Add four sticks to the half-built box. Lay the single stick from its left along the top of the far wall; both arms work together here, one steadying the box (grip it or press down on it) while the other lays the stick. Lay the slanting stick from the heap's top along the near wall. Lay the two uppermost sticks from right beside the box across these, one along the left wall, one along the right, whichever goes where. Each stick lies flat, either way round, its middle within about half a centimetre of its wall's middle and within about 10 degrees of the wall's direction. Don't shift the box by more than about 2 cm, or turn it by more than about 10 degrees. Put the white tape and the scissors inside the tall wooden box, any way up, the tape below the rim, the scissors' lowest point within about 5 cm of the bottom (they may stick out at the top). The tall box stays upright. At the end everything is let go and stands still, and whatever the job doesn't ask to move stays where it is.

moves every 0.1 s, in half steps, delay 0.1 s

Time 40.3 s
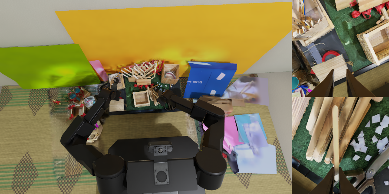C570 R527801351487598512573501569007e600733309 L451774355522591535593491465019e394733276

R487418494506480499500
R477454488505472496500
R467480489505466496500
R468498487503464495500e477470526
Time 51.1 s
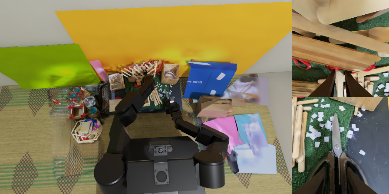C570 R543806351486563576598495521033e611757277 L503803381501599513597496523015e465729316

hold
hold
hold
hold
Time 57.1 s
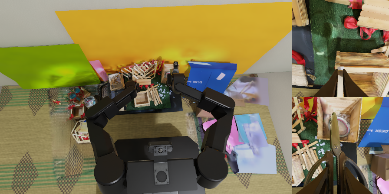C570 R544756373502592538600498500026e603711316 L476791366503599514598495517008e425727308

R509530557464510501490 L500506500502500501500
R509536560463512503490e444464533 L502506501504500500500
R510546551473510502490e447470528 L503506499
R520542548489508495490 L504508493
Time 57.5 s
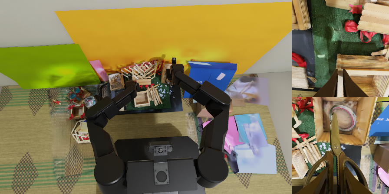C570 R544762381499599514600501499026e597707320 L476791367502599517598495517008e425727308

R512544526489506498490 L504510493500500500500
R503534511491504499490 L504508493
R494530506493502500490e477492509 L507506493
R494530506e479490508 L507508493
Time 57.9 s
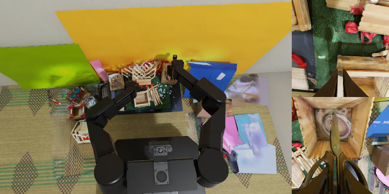C570 R546767386500600509600500495026e591705323 L476791367501598518598496517008e425728308

R504526509 L507508493
R497512512497500501490 L507506493
R495512508 L507502497
R495514508 L504500500503500499500
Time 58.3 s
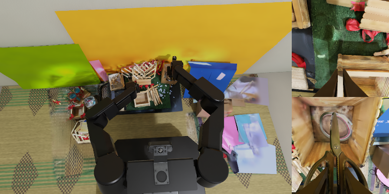C570 R547772388502600507600499496026e588705324 L476792366501599517598496517008e425728307

R494518506e481490507 L504500500
R493520503496500502490e480490506 L504502498
R500510504 L506500499
R497502505
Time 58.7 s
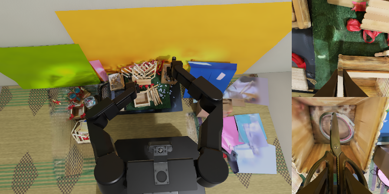C570 R546775388501600505600500496026e586704325 L475793366501598518598496517008e425729307

R496500502
R494498501
R492498502
R492498502
R493500500
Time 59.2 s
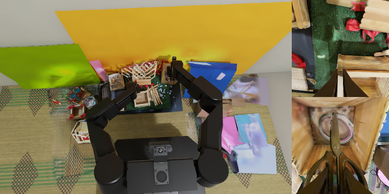C570 R546775389501600505600500496026e586704325 L476793366501598518598496517008e425729307

R496500500
hold
hold
R500502500500500500514 L500500500500500500511
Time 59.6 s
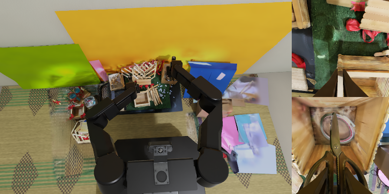C570 R546775389501600505600500496026e585704325 L476793366501598518598496517008e425729307

R500502500500500500509 L500500500500500500511
R500502500500502500506 L500500500500500500507
hold
hold
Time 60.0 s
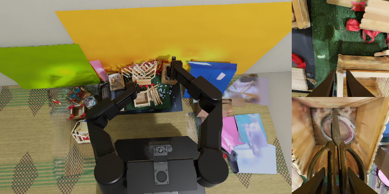C570 R546775389501600505600500496034e585704325 L476793366501598518598496517018e425729307

hold
L499484497
L498468496
R499476497 L521446511500504500500
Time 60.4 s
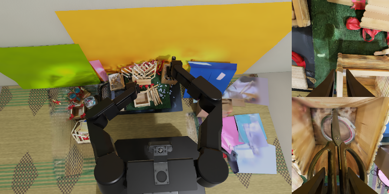C570 R546775389501600505600500496034e585703325 L476792365501599517598496518018e426728308

R499450497 L534434529499504502500
R506438490507496500500 L552438552501502503500
R512444481515492498500e552458488 L571462556500504500500
R528464470513492499500e564466481 L565490543494502501500
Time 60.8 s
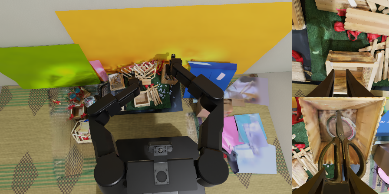C570 R544766388500600508600500496034e588700325 L484783369502599516599495515018e431723312

R537480460515492498500 L551504539493498503500
R532486456522492499500 L547504546495498504500
R526494450519488500500 L548500544
R526494450519488500500 L542520531
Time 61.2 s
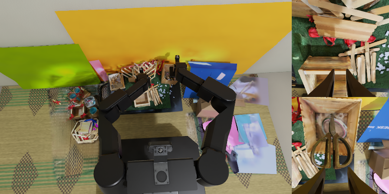C570 R550760384501597523600499499034e600696321 L497785375503599511599496513018e445722317

R528500444522490499500 L530544519
R527504446517490499500 L520552510496496502500
R527500446517490499500 L508558503494496501500
R525496452522490499500 L501556503494496501500
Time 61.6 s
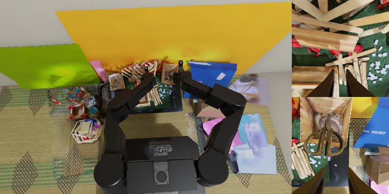C570 R554759376501592538600498504034e611698314 L504791380501599513599497512018e457722318

R525500449516490501500 L495548504496494500500
R521504463507496500500 L495528504497494501500
R515500472507496500500 L498514499
R515498476510496499500 L500508500
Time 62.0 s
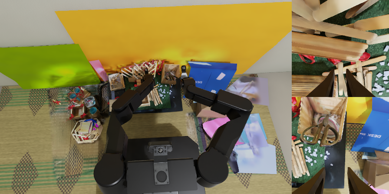C570 R557758370499588548600497508034e618700309 L503798380501599512599498514018e461725318

R523502472507498500500 L502508501
R523506474507498500500 L503508499
R518502478507498500500 L504508498
R518502476506498499500 L504508498
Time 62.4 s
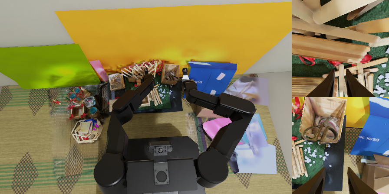C570 R559757368497584554599496510034e622701306 L503799381500599512599498514018e462725318

R518500478506498499500 L504508498
R518502478504498500500 L504508498
R515506484e516512482 L504504498
R513506487 L504504498
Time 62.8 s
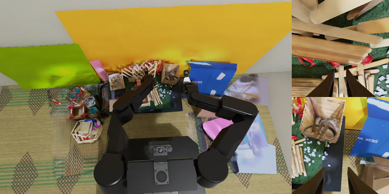C570 R560756365497582558599496512034e624701304 L503800381500599512599498514018e463725317

R508504491 L503502499
R510502492 L504502498
R510502492
R510502492
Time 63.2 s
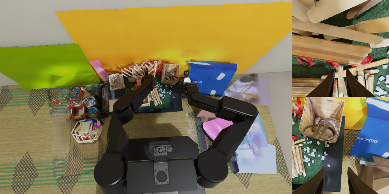C570 R560757365497581558599496511034e625702303 L504800380501599511599498514018e463725317

R509504494
R505504496
hold
hold
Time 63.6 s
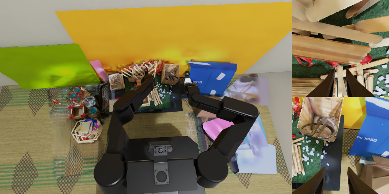C570 R561757364497582558599496511034e625702303 L504800380501599511599498514018e463725317

hold
L499506502
L499512502
L499516502
L500520500
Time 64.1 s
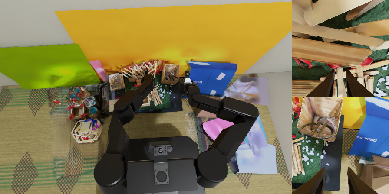C570 R562757364497582558599496511034e625702302 L504801381501599511599497514018e464725317

L498516499
L497510498
L497504498
hold
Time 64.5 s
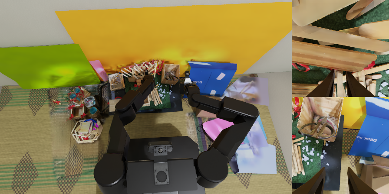C570 R562757364497582558599496511034e625702302 L504803381501599511599498514018e466726317

hold
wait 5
L500500500500500500490
L502500501500500500490
hold
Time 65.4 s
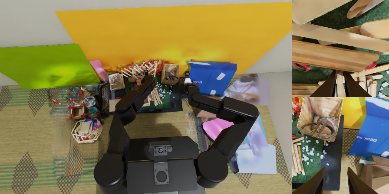C570 R562757364497582558599496511034e625702302 L504804381501599511599498514010e466726317

hold
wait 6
L498486499
L499474497
L519452500
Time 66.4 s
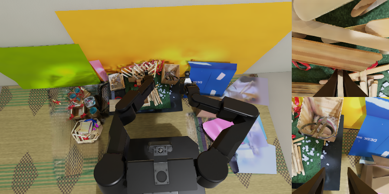C570 R562757364497582558599496511034e625702302 L504803380501600510599498516008e466726317

L527440503
L519412503504506500500
L507382504507506500500
L483406489506508499500
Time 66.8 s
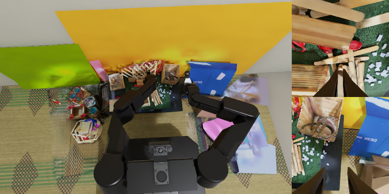C570 R562757364497582558599496511034e625702302 L508793376502600506599497517008e462724318

L470450472501508498500
L471482460496506500500
L481494462496506500500
L494510475498506499500
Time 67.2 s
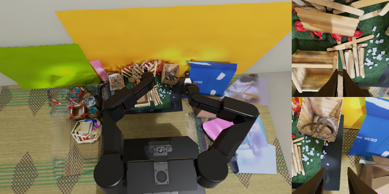C570 R562757364497582558599496511034e625702302 L503782373504600506599495516008e451720319

L498524485
L496530488e498502499
L495524490e499498502
L486514500501502506500
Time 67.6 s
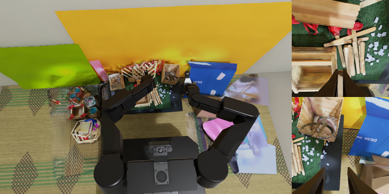C570 R562757364497582558599496511034e625702302 L504786369507600504599493514008e449721318

L486510503
L485512505
L486518503
L487518499
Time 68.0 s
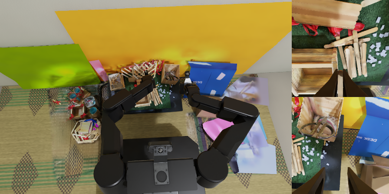C570 R562757364497582558599496511034e625702302 L504787370506600505599493513008e450721318

L490514496
L494508498
L493504500
L493504500
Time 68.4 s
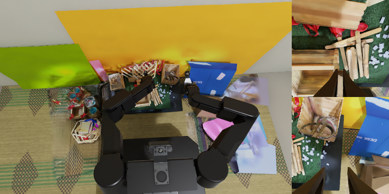C570 R562757364497582558599496511034e625702302 L503789369506600504599494513008e450722318

L493504500
L494504501
L496504500
L496502500
hold
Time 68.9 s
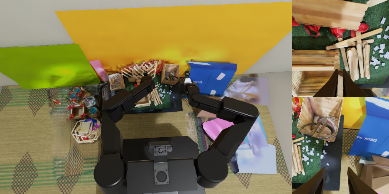C570 R562757364497582558599496511034e625702302 L503789369505600505599494513008e450722318

hold
hold
L497506498
L497512498
L497514498
L498510499
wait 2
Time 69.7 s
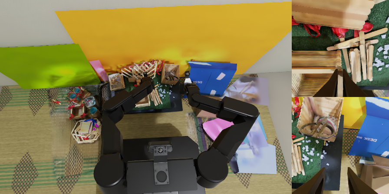C570 R562757364497582558599496511034e625702302 L502791369505600504599495513008e450723317

hold
L499500502
L496500502
L496500502
L496500502
L496500502
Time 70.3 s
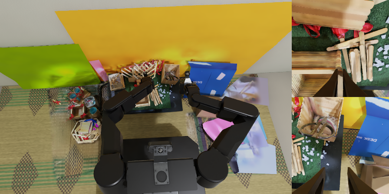C570 R562757364497582558599496511034e625702302 L502791369505600504599495513008e450723317

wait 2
L497500501500500500512
L497500501500500500512
L497498501500500500508
hold
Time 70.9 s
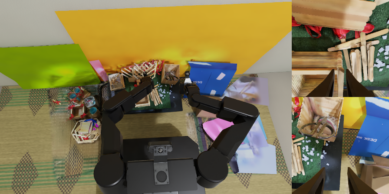C570 R562757364497582558599496511034e625702302 L502792369504600504599495513018e449723317

hold
hold
L501486498
L502472497
L493442484506500502500
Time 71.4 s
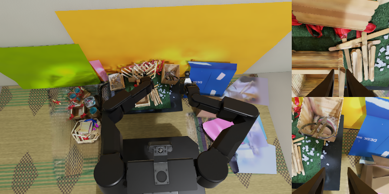C570 R562757364497582558599496511034e625702302 L501791369504600503599495514019e448723317

L488420471513502501500
L482418461521508501500
L480436452525510502500
L487462445521510501500
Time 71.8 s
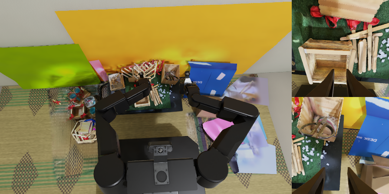C570 R562757364497582558599496511034e625702302 L495781363501599512598497517019e438720316

L489466439518508502500
L487470438518508502500
L487476438513510501500
L494488456507508500500
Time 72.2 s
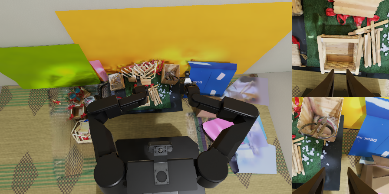C570 R562757364497582558599496511034e625702302 L490773354499597526599497516019e429719313

L498488466507506500500
L496488469507504500500
L492490467506504502500
L492494471506502502500
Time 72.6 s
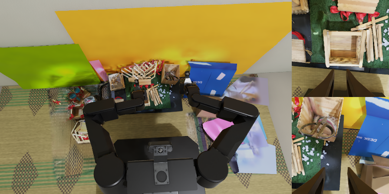C570 R562757364497582558599496511034e625702302 L487771349499595532599497515019e425719311

L500494474504504500500
L501494477
L497496479502504501500
L495500478502502501500
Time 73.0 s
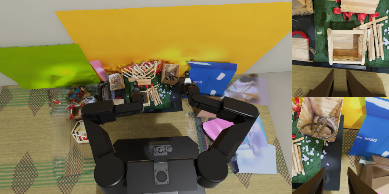C570 R562757364497582558599496511034e625702302 L486768346498593537599497514019e423719310

L498506473500502500500
L501508477
L501502487
L503498495
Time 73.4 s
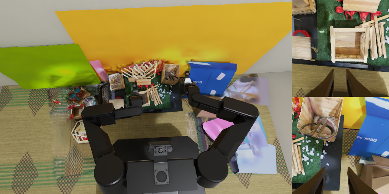C570 R562757364497582558599496511034e625702302 L484769343497593538599498514019e422723308

L505498496
L505498496
L505498496
L504498498
L504498498
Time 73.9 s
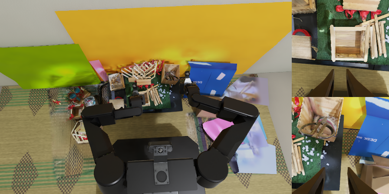C570 R562757364497582558599496511034e625702302 L484768343497593537599497513019e422723308

hold
hold
hold
hold
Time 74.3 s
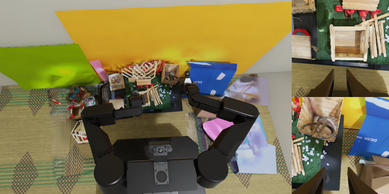C570 R562757364497582558599496511034e625702302 L485768342498593537599497513019e422723308

hold
hold
hold
hold
